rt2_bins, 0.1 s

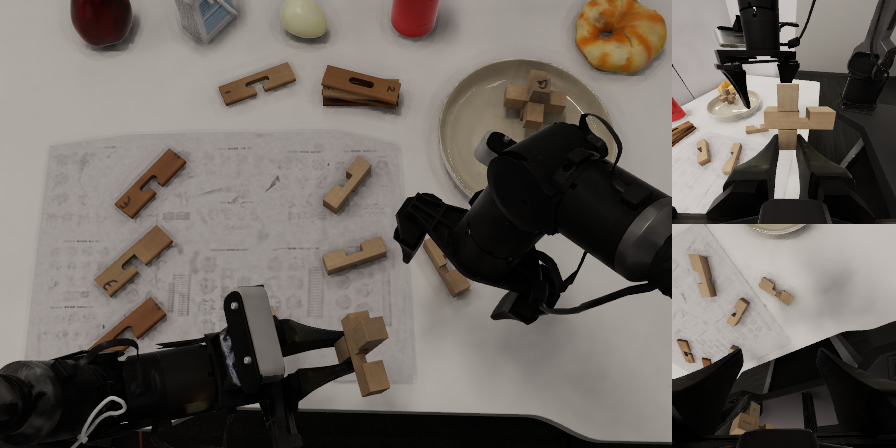R 232 -86 148, -4 14 -99, -51 -86 -10, 90. L 155 19 148, 28 -90 -35, -95 -30 0, 19. Camera -1 26 859, 37 0 -93, 4 -100 1

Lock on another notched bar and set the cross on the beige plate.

0 131 134 123 125 122 140 23 128 128 128 128 128 128 241
